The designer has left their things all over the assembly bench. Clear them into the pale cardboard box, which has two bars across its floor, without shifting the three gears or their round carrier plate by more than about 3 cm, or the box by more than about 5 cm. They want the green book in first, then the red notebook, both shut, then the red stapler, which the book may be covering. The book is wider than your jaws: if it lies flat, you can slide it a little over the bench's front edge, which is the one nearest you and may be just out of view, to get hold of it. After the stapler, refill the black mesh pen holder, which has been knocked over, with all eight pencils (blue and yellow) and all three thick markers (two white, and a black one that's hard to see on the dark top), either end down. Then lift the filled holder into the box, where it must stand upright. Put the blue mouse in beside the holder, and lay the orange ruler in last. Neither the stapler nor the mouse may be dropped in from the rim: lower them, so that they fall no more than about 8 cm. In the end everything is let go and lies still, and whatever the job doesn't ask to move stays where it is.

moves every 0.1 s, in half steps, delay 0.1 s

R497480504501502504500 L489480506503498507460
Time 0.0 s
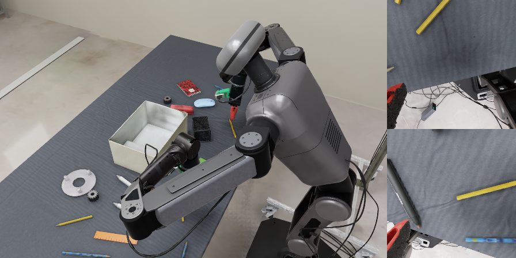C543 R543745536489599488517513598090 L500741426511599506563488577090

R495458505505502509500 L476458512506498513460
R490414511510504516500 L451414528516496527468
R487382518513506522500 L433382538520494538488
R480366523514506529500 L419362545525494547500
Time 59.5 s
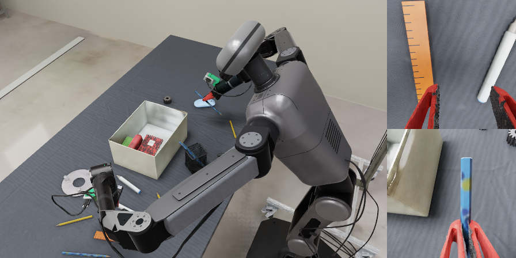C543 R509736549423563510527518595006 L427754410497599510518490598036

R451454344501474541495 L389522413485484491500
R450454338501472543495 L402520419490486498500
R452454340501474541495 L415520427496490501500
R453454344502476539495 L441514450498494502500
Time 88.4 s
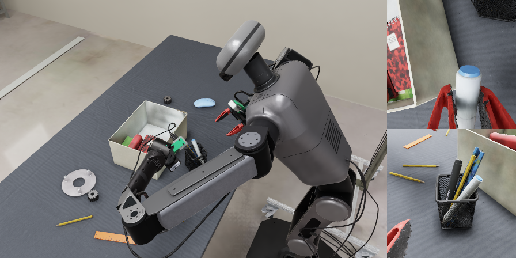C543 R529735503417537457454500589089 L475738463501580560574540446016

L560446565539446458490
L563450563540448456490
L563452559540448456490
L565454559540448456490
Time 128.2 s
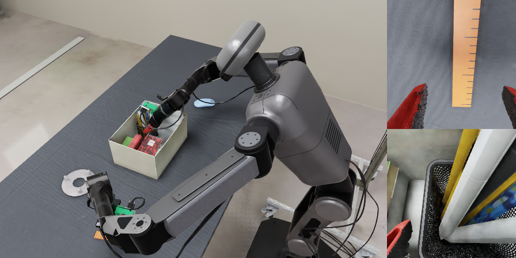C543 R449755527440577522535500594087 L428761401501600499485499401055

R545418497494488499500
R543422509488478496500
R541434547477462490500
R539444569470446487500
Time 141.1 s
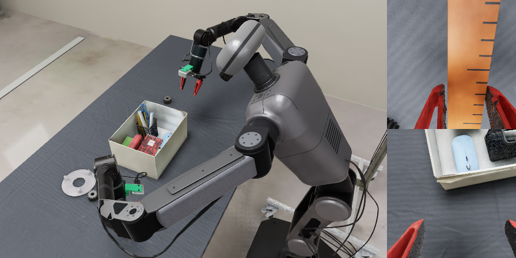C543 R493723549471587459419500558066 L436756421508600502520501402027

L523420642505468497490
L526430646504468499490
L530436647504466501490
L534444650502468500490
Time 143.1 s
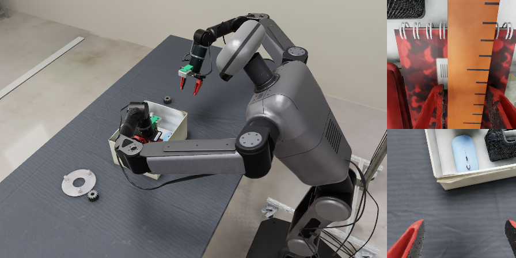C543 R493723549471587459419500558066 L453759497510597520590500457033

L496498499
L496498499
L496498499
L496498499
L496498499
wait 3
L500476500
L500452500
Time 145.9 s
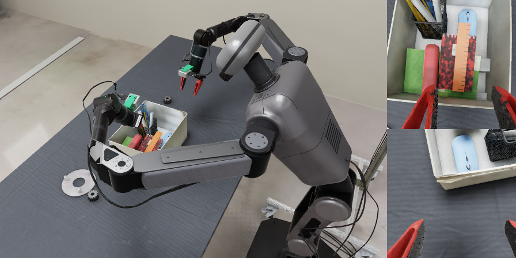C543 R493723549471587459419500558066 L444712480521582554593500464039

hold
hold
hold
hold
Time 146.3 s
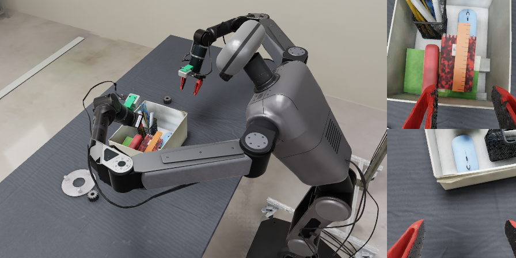C543 R493723549471587459419500558066 L444712480521582554593500464039

hold
hold
hold
hold
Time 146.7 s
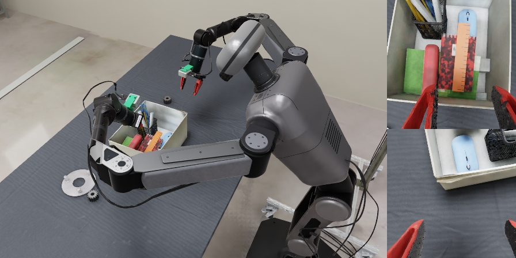C543 R493723549471587459419500558066 L444712480521582554593500464039

hold
hold
hold
hold
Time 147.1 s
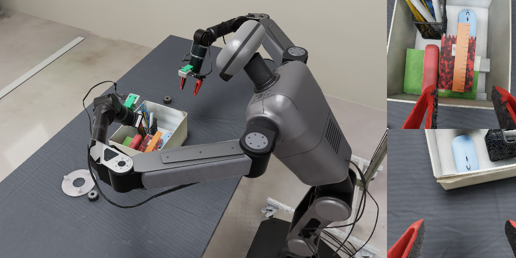C543 R493723549471587459419500558066 L444712480521582554593500464039

done
